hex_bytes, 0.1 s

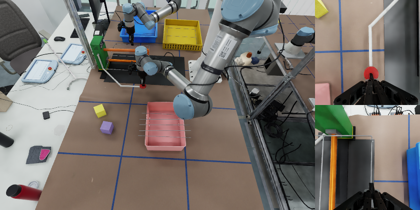R -209 873 1281, 1 100 -1, 6 1 100, 4. L -90 933 848, 0 100 0, 7 0 100, 0. Camera 1007, 2 82 58, 100 -2 0

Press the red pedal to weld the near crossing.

800805802800800800FF2800800800800800800FFF
